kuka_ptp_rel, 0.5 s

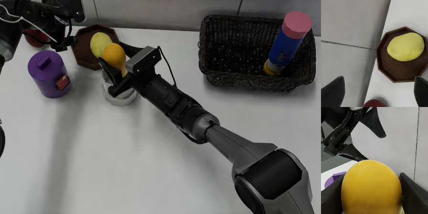R joints 39 131 -88 -23 -37 24, 473 125 203, 62 78 -5, 77 -62 -10, 57. L joints -1 123 -112 -14 48 86, 566 239 193, 55 -24 -80, -83 -27 -49, 75. Camera 16 -16 951, 41 3 -91, 7 -100 0

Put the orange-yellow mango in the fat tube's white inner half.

R: PTP_REL {A1 -1.04, A2 5.63, A3 -3.42, A4 -0.17, A5 -8.48, A6 -3.22}
R: GRIP(46.8)
L: GRIP(75.6)
